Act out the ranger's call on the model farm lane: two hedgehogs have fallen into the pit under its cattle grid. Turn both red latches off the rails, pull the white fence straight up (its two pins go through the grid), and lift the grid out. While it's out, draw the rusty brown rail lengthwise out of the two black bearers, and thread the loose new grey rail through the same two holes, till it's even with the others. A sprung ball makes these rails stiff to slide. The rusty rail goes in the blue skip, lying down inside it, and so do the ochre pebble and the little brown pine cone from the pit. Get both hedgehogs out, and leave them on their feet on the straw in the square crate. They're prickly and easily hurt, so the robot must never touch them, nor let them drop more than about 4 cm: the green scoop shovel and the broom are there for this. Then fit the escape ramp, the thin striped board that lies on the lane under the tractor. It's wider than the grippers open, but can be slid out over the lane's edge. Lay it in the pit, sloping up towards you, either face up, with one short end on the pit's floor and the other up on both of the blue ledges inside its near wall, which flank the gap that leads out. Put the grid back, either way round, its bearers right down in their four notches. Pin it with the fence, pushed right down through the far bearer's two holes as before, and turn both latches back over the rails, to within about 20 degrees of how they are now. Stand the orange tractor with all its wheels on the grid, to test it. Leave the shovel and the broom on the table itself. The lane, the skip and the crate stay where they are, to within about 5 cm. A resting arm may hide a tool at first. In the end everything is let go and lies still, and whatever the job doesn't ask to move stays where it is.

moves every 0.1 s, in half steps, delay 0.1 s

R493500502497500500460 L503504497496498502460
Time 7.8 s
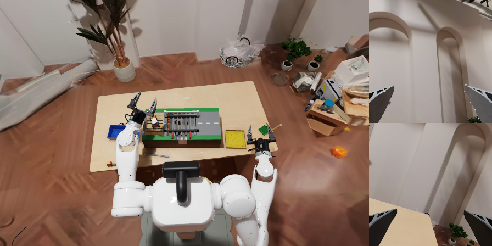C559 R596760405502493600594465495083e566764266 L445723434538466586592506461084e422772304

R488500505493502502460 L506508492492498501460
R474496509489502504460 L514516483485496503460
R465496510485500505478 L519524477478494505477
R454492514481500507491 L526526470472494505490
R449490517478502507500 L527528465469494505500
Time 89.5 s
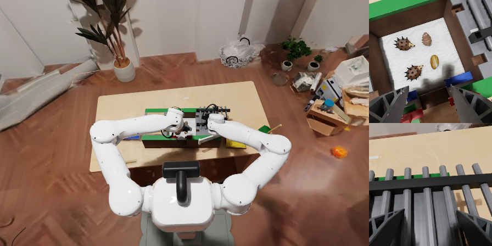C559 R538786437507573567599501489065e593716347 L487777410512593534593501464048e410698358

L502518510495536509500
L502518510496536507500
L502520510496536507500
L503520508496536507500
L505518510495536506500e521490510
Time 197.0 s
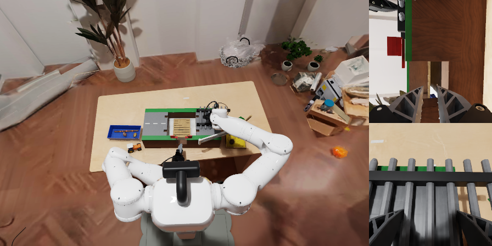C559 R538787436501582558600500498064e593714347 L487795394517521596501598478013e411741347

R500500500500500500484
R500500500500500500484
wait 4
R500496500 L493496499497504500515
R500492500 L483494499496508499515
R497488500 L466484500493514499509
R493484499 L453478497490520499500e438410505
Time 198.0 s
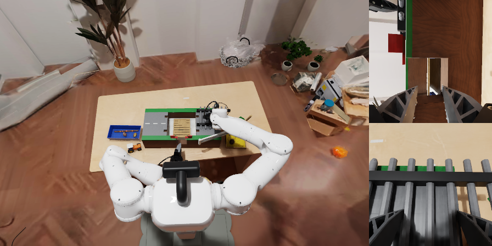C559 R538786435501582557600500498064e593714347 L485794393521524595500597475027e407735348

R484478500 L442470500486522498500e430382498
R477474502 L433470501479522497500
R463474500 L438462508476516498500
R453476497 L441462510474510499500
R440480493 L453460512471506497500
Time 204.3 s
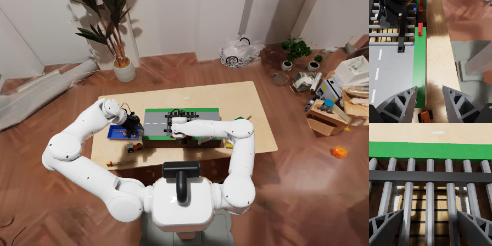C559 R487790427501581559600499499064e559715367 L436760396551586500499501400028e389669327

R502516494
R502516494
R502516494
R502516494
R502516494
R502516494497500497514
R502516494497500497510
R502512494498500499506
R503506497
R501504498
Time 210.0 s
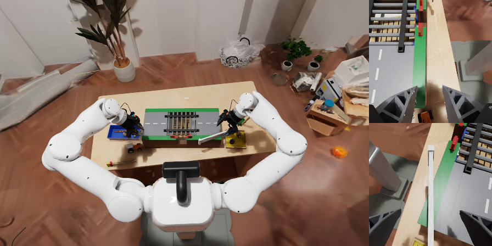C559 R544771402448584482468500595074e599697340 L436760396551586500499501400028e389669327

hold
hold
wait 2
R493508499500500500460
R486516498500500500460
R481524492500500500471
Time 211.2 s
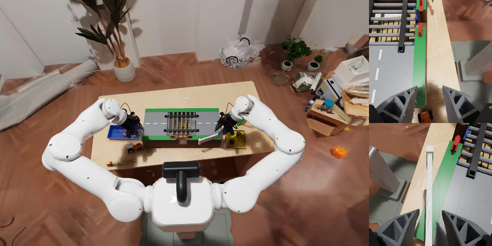C559 R539776401448583483467499594030e598697342 L436760396551586500499501400028e389669327

R494516495
R494514495
R495514496
R495512496
R497512497
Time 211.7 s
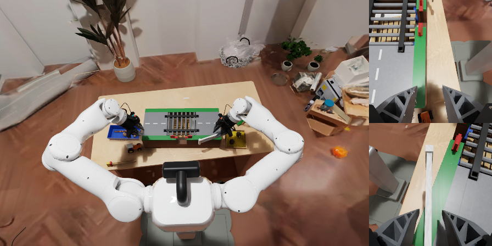C559 R537779400448583483467499594030e598698342 L436760396551586500499501400028e389669327

R498508496e496492505
R500504497e496492505
hold
hold
hold
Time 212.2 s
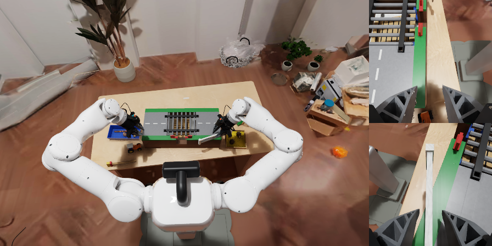C559 R536780400448584482467499594030e597697343 L436760396551586500499501400028e389669327

R503502500500500500470
R503502500500500500470
R503500500500500500484
R502500501500500500493
R502502501500500500493
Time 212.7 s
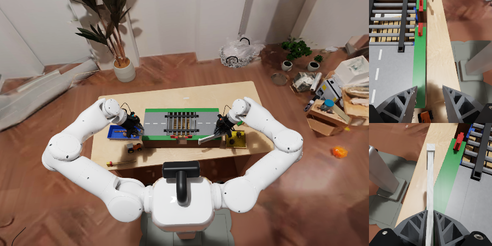C559 R536780400448584482467499594008e597697343 L436760396551586500499501400028e389669327

R500502500500500500493
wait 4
R500494500
R500488500
R493472499
R484456500500504500493
R465436501502506501493
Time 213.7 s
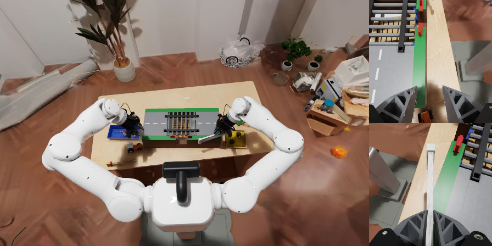C559 R536777399448584482468500595008e597696343 L436760396551586500499501400028e389669327

R453424499502508501493
R441424505502510501493
R433428511502510501493
R431448522503508500493
R434466531503508500493
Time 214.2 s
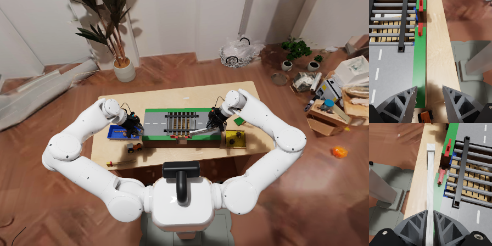C559 R522761401447584487477501597008e596691343 L436760396551586500499501400028e389669327

R450480528500508500493
R452488535500508500493e471508531
R447496544502510501493e463512537
R443496546502508501493
R450498549500508500493
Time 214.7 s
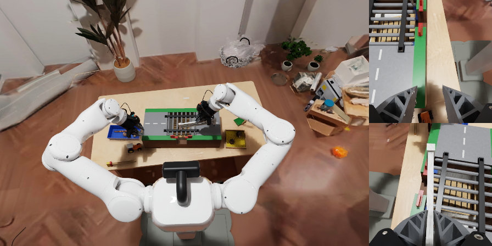C559 R508758410446584492485500599008e587690352 L436760396551586500499501400028e389669327

R452500553500508500493
R455502553500510500493
R456502557502510501493
R459504560502510501493
R462506560500510500493
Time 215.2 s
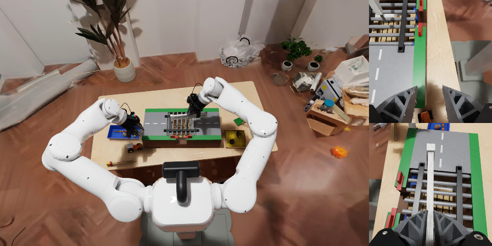C559 R496759423446584496493500600008e574692361 L436760396551586500499501400028e389669327

R477500536e466520518
R481504528502504501493e471522515
R477506536500506503493
R476508535
R481504528500504500493
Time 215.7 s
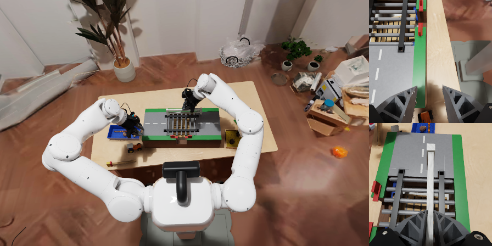C559 R490761433446584499498500600008e563696366 L436760396551586500499501400028e389669327

R491502516
R494504510
R494508513
R492508512502502501493
R495508512
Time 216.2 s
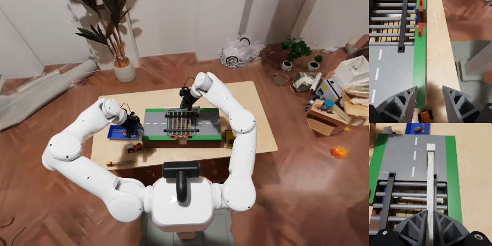C559 R487763437446584500500500600008e556698368 L436760396551586500499501400028e389669327

R495506509
R496508505
R499510502
R500506503
hold
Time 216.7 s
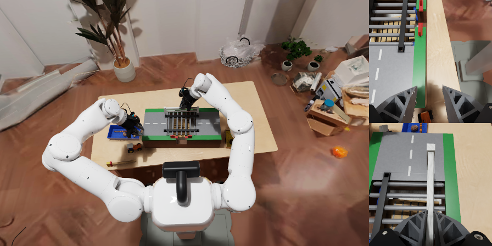C559 R486766439445584500501500600008e555700368 L436760396551586500499501400028e389669327

hold
hold
hold
R498506499
R496512499
R496518499
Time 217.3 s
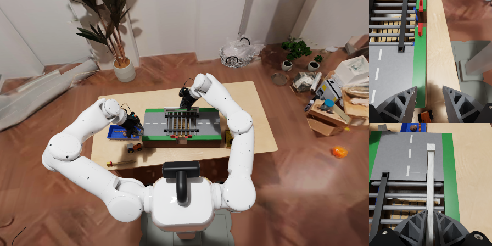C559 R486767439445584501501500600008e554700369 L436760396551586500499501400028e389669327

R497518500
R502520501
R502520501
R500520500
R500518500
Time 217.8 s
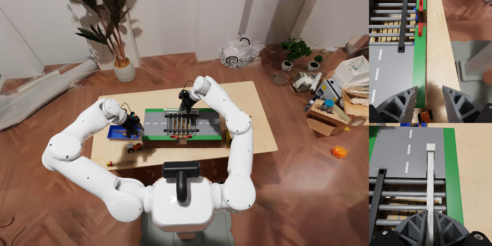C559 R485771439445584501501500600008e554703369 L436760396551586500499501400028e389669327

R500518500
R500516500
R500512500
R498514499
R498516499
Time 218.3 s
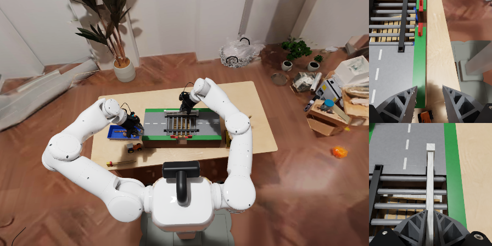C559 R486775439445584501501500600008e553705369 L436760396551586500499501400028e389669327

R498512499
R498506499
R498506499
R498506499
R498506499
R498506499
R498506499
R498506499
R498506499
R498506499498500499521
R498506499498500499521
R498504499500500500515
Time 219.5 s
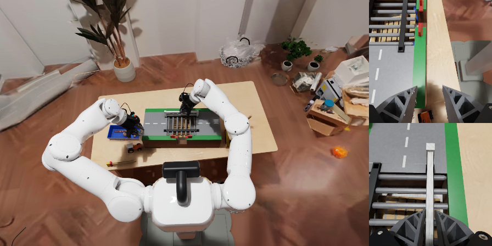C559 R485777439446584500501500600019e553706369 L436760396551586500499501400028e389669327

hold
hold
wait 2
L506502502
L513504503
R504492501 L522506505
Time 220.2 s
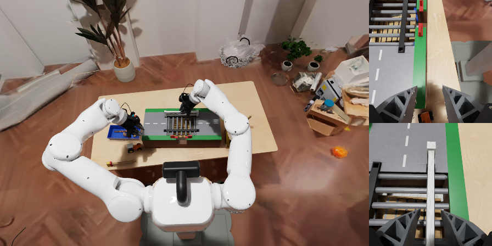C559 R485777439446584500501500600028e553706369 L436760396551586500499501400028e389669327

R508486499 L527508505
R517472496 L537510506
R522464490 L542512507
R531462473501500498500 L549514507
R536466455 L553514509
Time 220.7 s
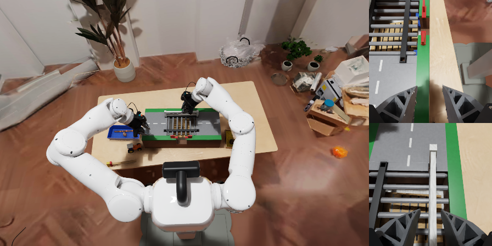C559 R489772437446584501501500600028e558702368 L445762398551586500499501400028e392668331

R523478464 L537510503
R519490459498500499500 L530508502e505510515
R525494443 L532510506e507510516
R533492436500498497500 L539510507
R533496434 L535510506
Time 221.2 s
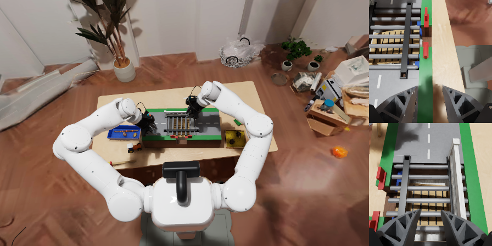C559 R497768425447585501501500600028e574697362 L454765400551586500499501400028e395669336

R533500434e565510461 L530508505
R532502438500500497500e561514460 L525508505
R518500457 L519506503
R514498465 L516504503
R519498466 L513502503
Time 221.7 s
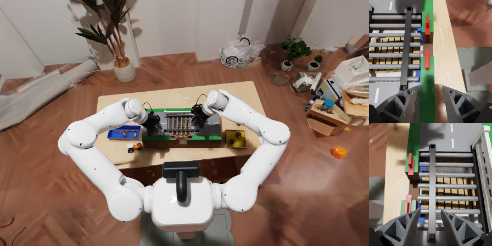C559 R504768411449586500501500600028e587698353 L461767401551586500499501400028e399670340

R517498467 L512502505
R514500475 L510504503
R511502481500500497500 L509504502
R509502484 L507502501
R506500487 L507502501
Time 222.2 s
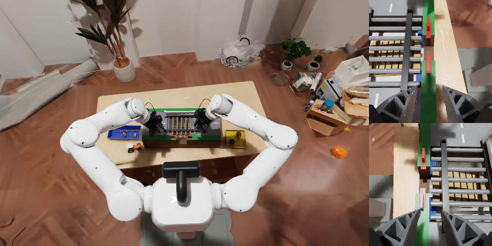C559 R507768404449586500501500600028e593698348 L463767402551586500499501400028e400670341

R508500488 L507502504
R509500487 L509502502
R509502487 L509502502
R506502490 L507502501
R504500495 L504500501
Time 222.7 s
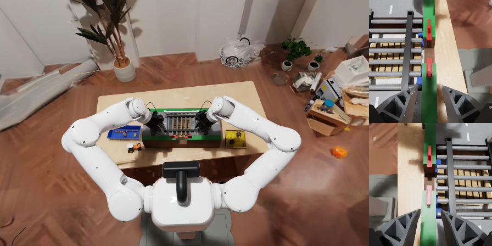C559 R509767401450586500501500600028e595698346 L465768402551586500499501400028e401670342

hold
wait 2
L507510501
L510518501
L520536498
L527544499
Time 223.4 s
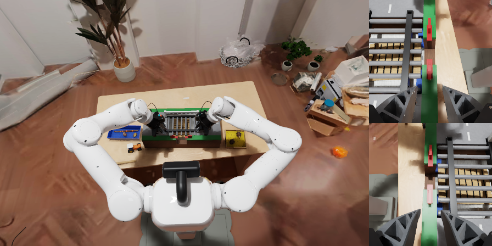C559 R509767401450586500501500600028e595698346 L467770402550586500499501400028e402671344

L520532496
L517526499
L519528503
L518528497497500500500
L513522498
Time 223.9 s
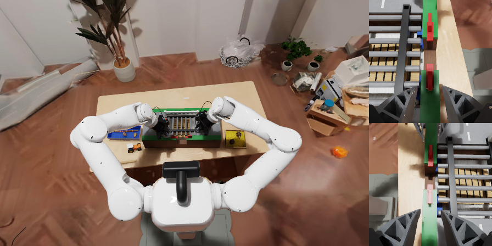C559 R509767401450586500501500600028e595698345 L472779402550586500499500400028e405675349

L507514501
L507512501
L510510501
L508512499e496514505
L508512499e496514505
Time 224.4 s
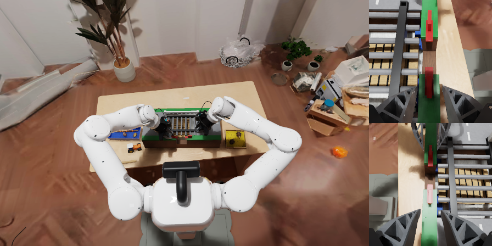C559 R509767401450586500501500600028e595698345 L474782402550587499499500400028e407677351

L506512500
L504510501
L502506501
hold
hold
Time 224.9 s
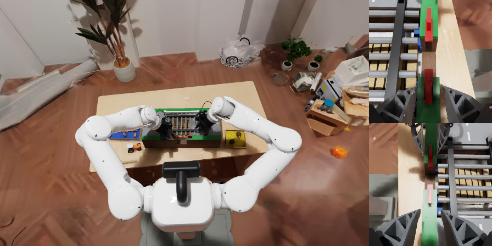C559 R509767401450586500501500600028e595698345 L475785402550586499499499400028e407679352

hold
L502500501500500500473
L500500500500500500473
L500498500500500500486
L500498500500500500495
L500500500500500500495
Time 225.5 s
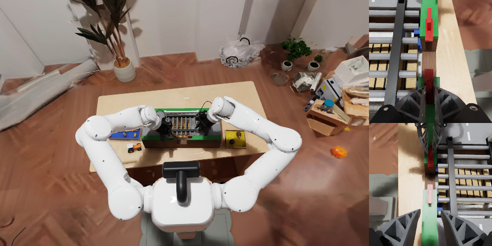C559 R509767401450586500501500600028e595698345 L475785402550586499499499400006e407679352

L500500500500500500495
hold
L500500500500496500495
L502500501500486500495
L502498501500478500495
L502498501501470498495
L502498501501464498495
L502498501500462500495
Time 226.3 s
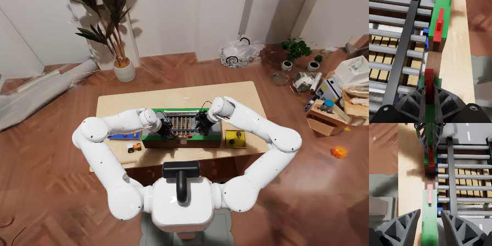C559 R509767401450586500501500600028e595698345 L475785402549587509518499402006e404679350

L500498503500462500495
L502498501501464498495e473516485
L502498501501464498495e472520487
L502498501501462498495
L500498503500462500495
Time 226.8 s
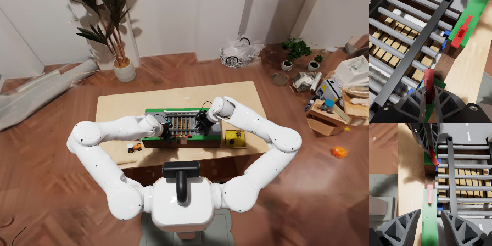C559 R509767401450586500501500600028e595698345 L475785403543587525552500414006e398681346

L502498501500464500495
L500498503501464498495
L500498503501462498495
L500498503501462498495
L500498503500464500495e501520508
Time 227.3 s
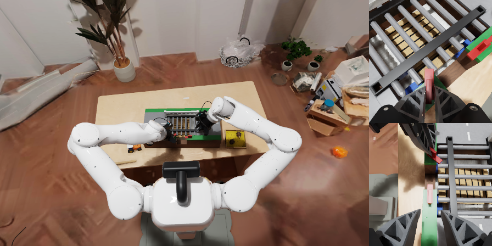C559 R509767401450586500501500600028e595698345 L474785403531587539579499438006e397683347

L499498502500464500495e504520511
L500498503501462498495
L500498503500462500495
L499498502500464500495
L500498503502464501495
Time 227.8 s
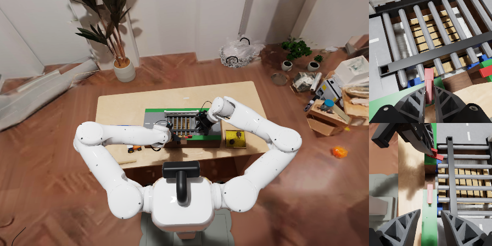C559 R509767401450586500501500600028e595698345 L474785403516587547595499469006e400687350

L499498502502464501495
L499498502500466500495e520520520
L500498503500476500495e512520513
L500498503500484500495
L500498503500492500495
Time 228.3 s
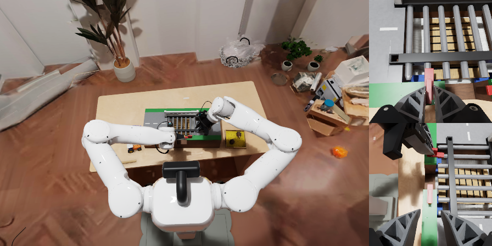C559 R509767401450586500501500600028e595698345 L474785403502587550600499497006e405690354

hold
hold
hold
L500498503502498501540
L500498503502498501540
L501502498500500500540
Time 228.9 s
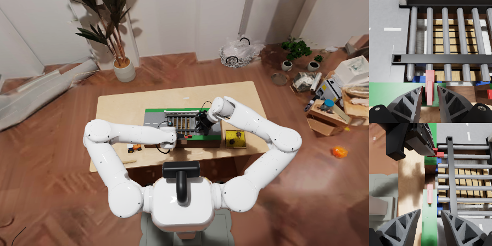C559 R509767401450586500501500600028e595698345 L474784403500587550600500500025e406690355

L501502498500500500528
L498502499500500500514
L498502499500500500505
hold
hold
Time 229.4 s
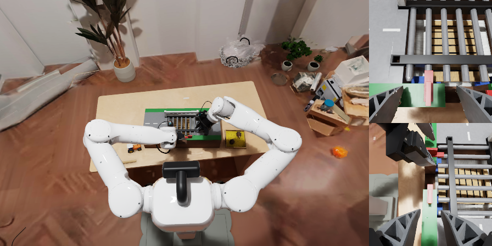C559 R509767401450586500501500600028e595698345 L474784403501587550600499499062e406690355

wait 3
L500494497
L500490494
L495480490500504500500
L489470488500506500500
L472468487500514500500
L458470488499520502500
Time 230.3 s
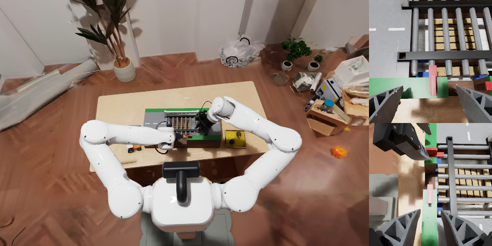C559 R509767401450586500501500600028e595698345 L472781401503587549600500495062e402688351

L438480492499526502500
L432486497499530502500
L449494498497516500500
L450492500499516502500e455516445
L439492498497528503500e446524428
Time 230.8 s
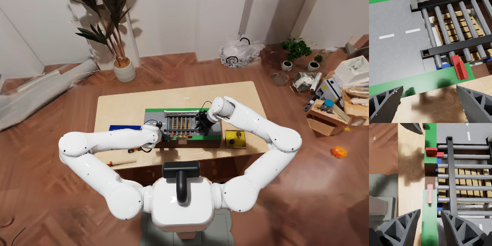C559 R509767401450586500501500600028e595698346 L459777399512588546596501472062e387687336

L453492499498516499500
R497506500 L449492501500516500500
R494512500 L437492496497528503500
R494510498 L448494503499516502500
R491514498 L449498504500516500500
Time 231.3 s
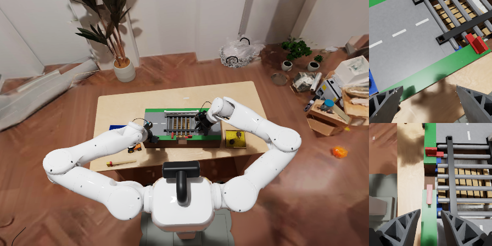C559 R509768401450587501501500600028e595698346 L445776397521589540587502451062e377692321

R489520501 L437504496496530502500
R491514498 L449502501496516502500
R490518499 L451508502499514502500
R484528500 L442518498499528502500
R488522498 L450514500499516502500
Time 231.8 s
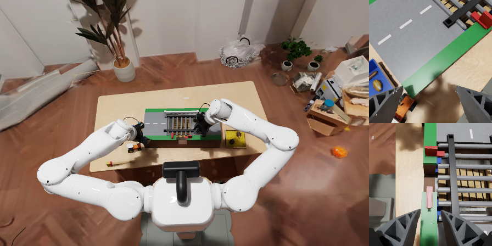C559 R506773401450587501501500600028e594700347 L433778396528590533574502432062e374695313

R489522501 L453514502499516502500
R485528503 L445522500499528502500
R487522497 L449520501497516503500
R488520498 L450520500497516503500
R486524501 L443524499499528502500
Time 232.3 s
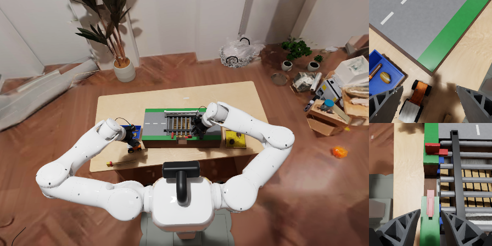C559 R503778401450587500501500600028e591702350 L421783396533591526559501419062e373696311

R488520498 L452520501497518503500
R493514499 L457518501497516503500
R493512502 L456518499497522503500
R494512500 L452522498497518503500
R497508500 L473512501499510502500
